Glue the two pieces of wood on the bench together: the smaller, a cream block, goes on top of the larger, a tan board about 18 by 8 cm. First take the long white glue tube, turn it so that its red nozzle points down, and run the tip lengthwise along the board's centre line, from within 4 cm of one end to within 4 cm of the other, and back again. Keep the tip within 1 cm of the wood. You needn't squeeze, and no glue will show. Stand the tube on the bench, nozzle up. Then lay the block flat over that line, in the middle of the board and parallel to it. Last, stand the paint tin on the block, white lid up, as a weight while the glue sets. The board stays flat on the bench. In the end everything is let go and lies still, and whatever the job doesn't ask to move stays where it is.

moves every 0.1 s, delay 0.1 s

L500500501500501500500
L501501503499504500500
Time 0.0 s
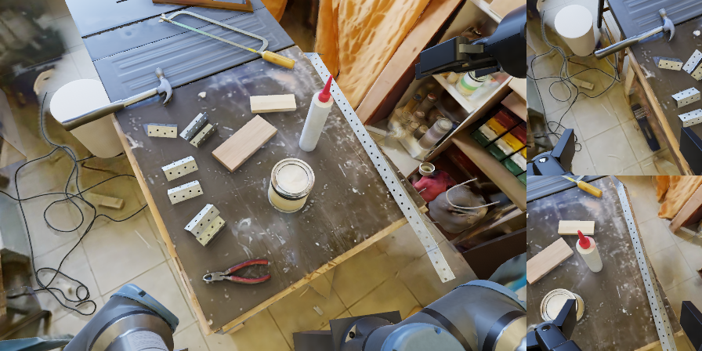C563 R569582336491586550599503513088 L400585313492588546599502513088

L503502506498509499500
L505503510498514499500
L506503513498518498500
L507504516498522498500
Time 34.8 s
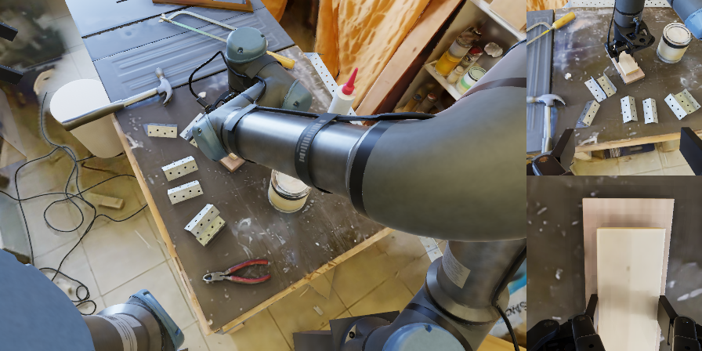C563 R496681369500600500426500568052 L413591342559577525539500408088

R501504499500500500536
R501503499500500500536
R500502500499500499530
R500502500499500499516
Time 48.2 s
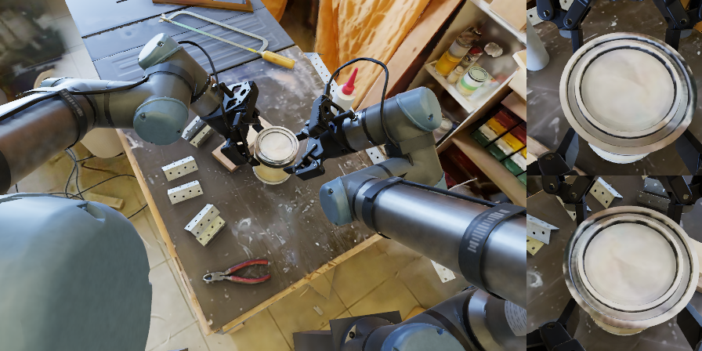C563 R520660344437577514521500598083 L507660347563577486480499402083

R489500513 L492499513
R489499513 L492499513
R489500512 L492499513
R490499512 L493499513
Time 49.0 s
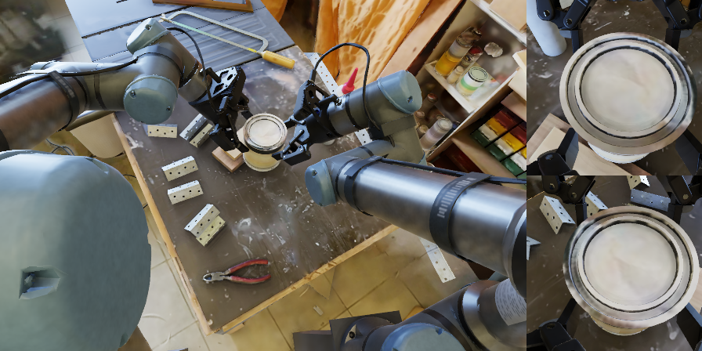C563 R514660353437577514521500598083 L500660356563577486480499402083

R489500512 L492500513
R489499512 L492499513
R489500512 L492499513
R489500512 L492499513
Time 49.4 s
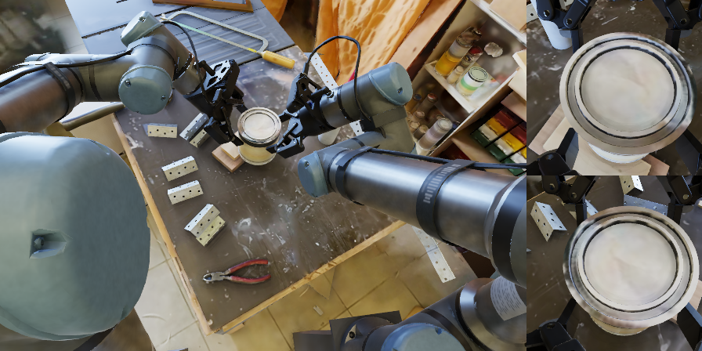C563 R511660358437577514521500598083 L497660360563577487479500402083

R489500512 L492500513
R489500512 L492500513
R489500512 L492499512
R489499512 L492499512
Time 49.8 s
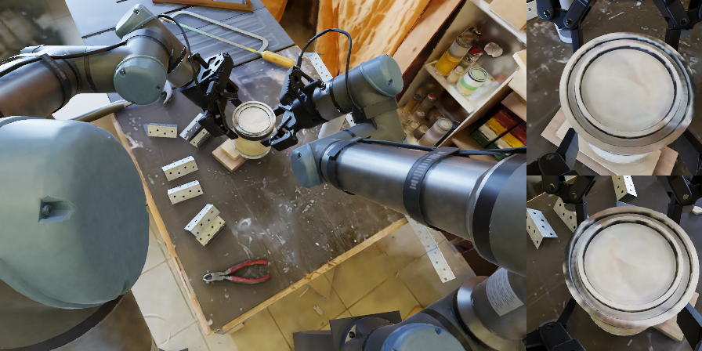C563 R507660362437577514521500598083 L494660365563577487480500402083

R489500512 L492500513
R490502512 L493502513
R491506510 L494506511
R492509508 L495508509
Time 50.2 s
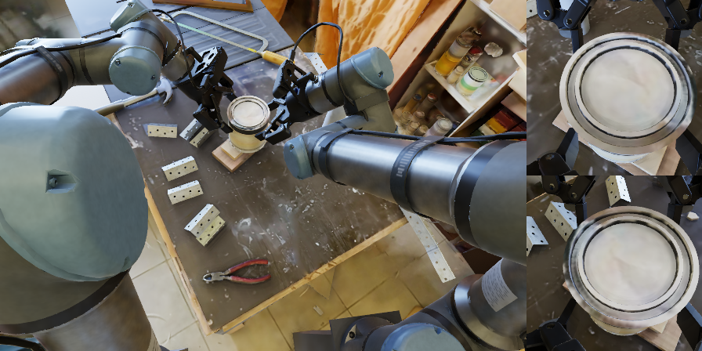C563 R504660366437577514521500598083 L490660369563577486480499402083

R494508504 L497508505
R497506502 L499506503
R499505500 L501504501
R499505499 L502505500
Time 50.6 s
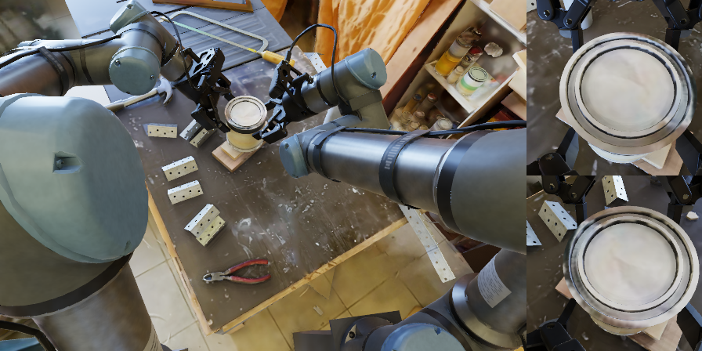C563 R503663368437577514521500598083 L489663371563577486480499402082

R499503499500499500514 L502503500500500500514
R499502499500499500505 L502502500500500500505
R499501499500499500505 L502501500500500500505
R499501500
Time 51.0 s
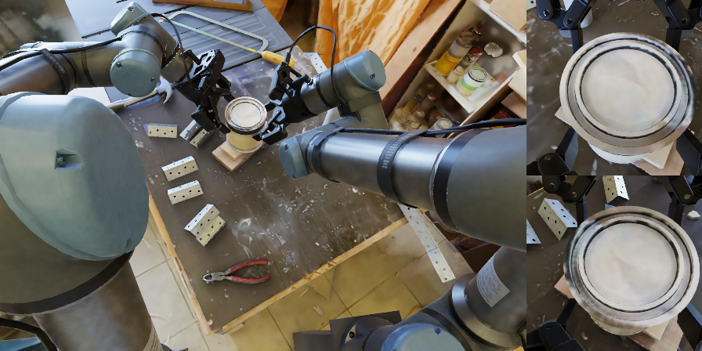C563 R503664368437577513521500598086 L489664371563577487480500402085

R500501500
L501501500
R504497499 L497497501
R507492498 L493492502
R511488498 L489488502
R511487498 L488486503
